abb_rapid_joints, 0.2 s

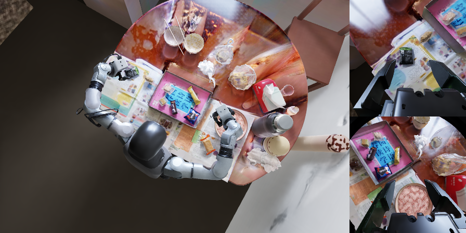R joints -78 -78 47 7 42 37 62, 348 -178 192, 37 50 -78, 88 -45 12, 63. L joints -84 106 -93 21 -65 16 -56, 266 360 125, 46 -29 -84, -57 -82 -3, 72. Camera 87 -80 1320, 10 7 -99, 56 -83 0
T_ROB_R: MoveAbsJ [-78.4,-78.4,47.0,6.7,42.3,37.3,62.1], vmax, fine, tool0;
T_ROB_R: g_MoveTo 62.6;
T_ROB_L: MoveAbsJ [-84.5,106.4,-92.7,21.0,-64.9,15.6,-55.6], vmax, fine, tool0;
T_ROB_L: g_MoveTo 71.5;

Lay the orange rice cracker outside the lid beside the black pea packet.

T_ROB_R: MoveAbsJ [-73.2,-81.9,45.7,3.9,45.3,34.1,60.6], vmax, fine, tool0;
T_ROB_R: g_MoveTo 63.3;
T_ROB_L: g_MoveTo 72.0;
